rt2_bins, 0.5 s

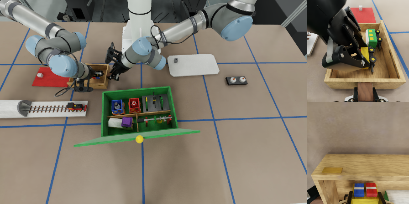R 314 -271 38, -50 4 -86, -7 -100 -1, 48. L 321 -185 37, -5 -64 -76, -100 7 0, 27. Camera 804 7 707, -41 7 -91, 6 100 5

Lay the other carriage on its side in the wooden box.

0 128 128 128 128 128 128 75 128 128 128 128 128 128 255
